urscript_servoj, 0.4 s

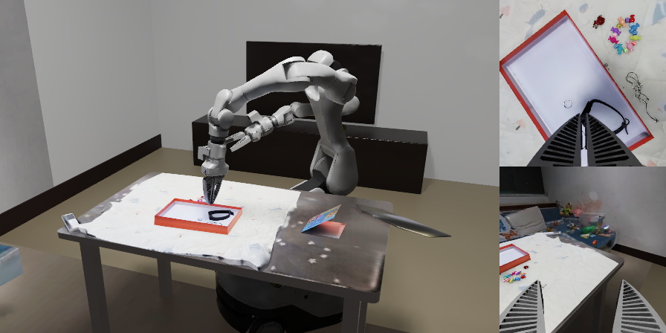R joints -144 3 8 -167 5 -25 7, 354 -244 157, 93 4 -37, 3 -100 -1, 119. L joints -47 32 133 -94 -74 52 -27, 563 192 81, 15 0 -99, -93 -34 -14, 5. Camera 955 1754 808, -32 -88 -34, -94 34 0
servoj([-2.5097, 0.0575, 0.1376, -2.9146, 0.0796, -0.4335, 0.1276]) # right
rq_move(2) # right
servoj([-0.8201, 0.5507, 2.3279, -1.6356, -1.2842, 0.9100, -0.4707]) # left
rq_move(243) # left

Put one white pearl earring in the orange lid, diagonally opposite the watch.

servoj([-0.7420, 0.4619, 2.3071, -1.4233, -1.1640, 0.8294, -0.5946]) # left
rq_move(255) # left
